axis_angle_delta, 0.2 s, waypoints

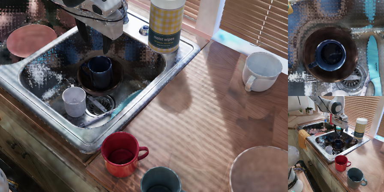R 550 159 81, 0 5 -100, -1 -100 -5, 79. Camera 75 -394 716, 50 38 -78, 61 -79 0

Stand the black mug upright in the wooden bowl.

position: -5.2 -1.7 5.5; rotation: -0.94 0.24 -0.23 2.0; gripper: 8.0
